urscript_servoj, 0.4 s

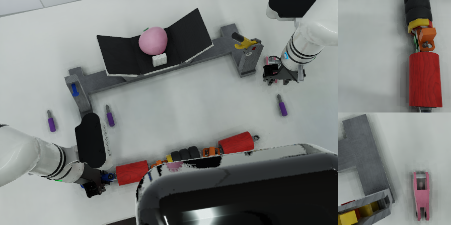R joints 41 86 -131 -71 -121 -69 -128, 372 -275 47, 13 -3 -99, -22 -98 0, 30. L joints -23 -90 130 90 117 64 -128, 248 159 29, 0 -30 -95, -100 1 0, 16. Camera 16 71 922, 36 -9 -93, -24 -97 0
servoj([0.7207, 1.4972, -2.2866, -1.2417, -2.1153, -1.2044, -2.2403]) # right
rq_move(116) # right
servoj([-0.4039, -1.5671, 2.2752, 1.5751, 2.0484, 1.1176, -2.2350]) # left
rq_move(182) # left

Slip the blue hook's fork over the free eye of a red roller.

rq_move(113) # right
servoj([-0.4091, -1.5742, 2.2778, 1.5789, 2.0596, 1.1226, -2.2483]) # left
rq_move(255) # left
